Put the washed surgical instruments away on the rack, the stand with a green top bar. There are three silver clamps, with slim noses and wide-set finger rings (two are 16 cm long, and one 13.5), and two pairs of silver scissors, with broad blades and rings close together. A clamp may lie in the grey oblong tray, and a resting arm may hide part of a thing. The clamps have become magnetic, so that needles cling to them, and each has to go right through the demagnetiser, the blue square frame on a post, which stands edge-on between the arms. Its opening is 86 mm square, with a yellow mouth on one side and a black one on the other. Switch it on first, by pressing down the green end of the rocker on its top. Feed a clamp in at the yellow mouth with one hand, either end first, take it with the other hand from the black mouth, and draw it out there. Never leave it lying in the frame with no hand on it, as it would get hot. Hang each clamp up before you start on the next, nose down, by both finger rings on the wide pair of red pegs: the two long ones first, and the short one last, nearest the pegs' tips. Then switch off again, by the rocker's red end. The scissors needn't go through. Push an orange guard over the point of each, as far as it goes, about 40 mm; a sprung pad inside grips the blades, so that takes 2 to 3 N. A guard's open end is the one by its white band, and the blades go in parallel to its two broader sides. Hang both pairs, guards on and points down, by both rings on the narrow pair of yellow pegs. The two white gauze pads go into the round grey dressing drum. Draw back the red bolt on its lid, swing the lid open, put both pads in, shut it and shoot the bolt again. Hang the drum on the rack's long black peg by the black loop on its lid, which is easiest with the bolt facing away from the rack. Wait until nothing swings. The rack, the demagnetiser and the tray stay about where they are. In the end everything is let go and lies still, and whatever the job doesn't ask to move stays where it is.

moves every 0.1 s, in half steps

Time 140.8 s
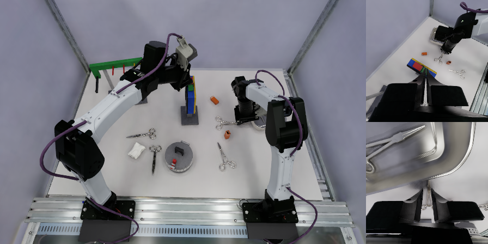C559 R573711380530595502497503400023 L512643387576541550555500416000

R481508495496498507500
R481508493494498507500
R482508491494498507500
R482508491494498507500
R482486474487498509500
R487462457479496509500
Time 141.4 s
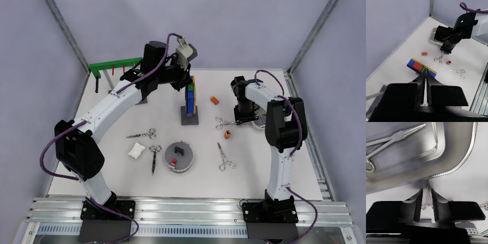C559 R572711380529596501497502400024 L512643387576541550555500416000

R493420473487498523525
R505378495499498535525
R516390517510500532518
R525414521515500523500
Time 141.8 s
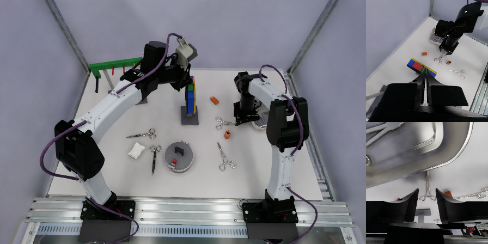C559 R570705380516599497497498400049 L512643387576541550555500416000

R522444502509498511500
R511466489505496505500
R509466488505494504500
R511462491505496504500
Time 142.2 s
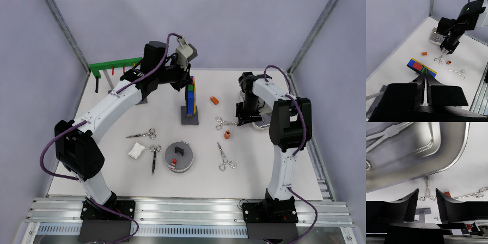C559 R571706379514599496496496400049 L512643387576541550555500416000

R512454501508496502500
R512450503510496503500
R512450503510496501500
R514450504510496501500
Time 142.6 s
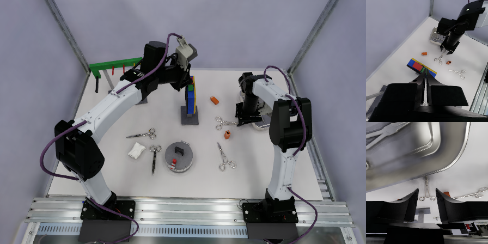C559 R571706379513599496497496400049 L512643387576541550555500416000

R510452503510496501500
R510458503508498500500
R509474498
R507494496
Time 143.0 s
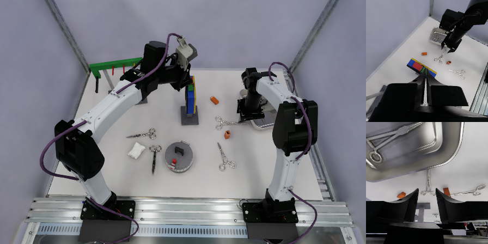C559 R572699380512599502499502400049 L512643387576541550555500416000

R506506493
R503508497
R502508499
R502508499
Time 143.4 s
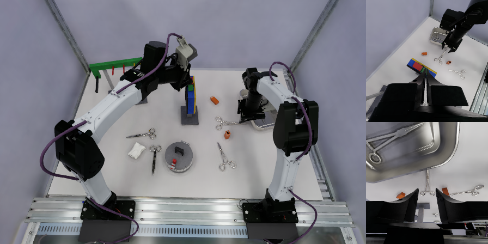C559 R572699379512599501499501400049 L512643387576541550555500416000

R502508501
R501508502
R499508502
R499508502
R499508502
R499508502
R499506502
hold
